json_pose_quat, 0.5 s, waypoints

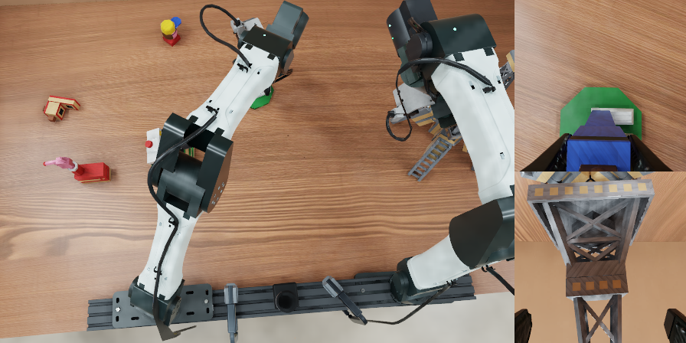R 319 -332 247, 12 -71 -70, 99 10 6, 82. L 486 33 100, 47 18 -87, 35 -94 -1, 24. Camera -4 50 883, 31 -1 -95, -7 -100 -1
{"right": {"position": [0.319, -0.332, 0.247], "rotation": [0.307, 0.627, 0.675, -0.238], "gripper": 0.082}, "left": {"position": [0.486, 0.033, 0.100], "rotation": [0.050, -0.950, -0.173, -0.255], "gripper": 0.024}}

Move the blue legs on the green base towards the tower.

{"right": {"position": [0.319, -0.332, 0.246], "rotation": [0.306, 0.627, 0.676, -0.237]}, "left": {"position": [0.484, 0.028, 0.137], "gripper": 0.007}}
